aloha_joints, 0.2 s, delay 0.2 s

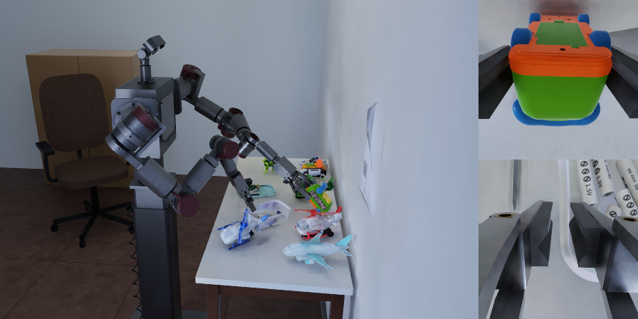R joints 134 -92 -105 -92 18 104 9, 386 -83 50, 34 31 -89, 53 -84 -9, 14. L joints 22 96 2 -46 -19 47 98, 638 5 83, 75 -28 -60, 35 94 0, 60. Camera 515 -1774 879, -10 93 -34, 99 11 0
[0.379, 1.683, 0.041, -0.801, -0.328, 0.821, 1.713, 0.73, 2.338, -1.614, -1.828, -1.603, 0.309, 1.822, 0.165, 0.17]

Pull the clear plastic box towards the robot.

[0.415, 1.661, 0.042, -0.841, -0.309, 0.833, 1.700, 0.65, 2.355, -1.613, -1.806, -1.674, 0.317, 1.914, 0.174, 0.33]
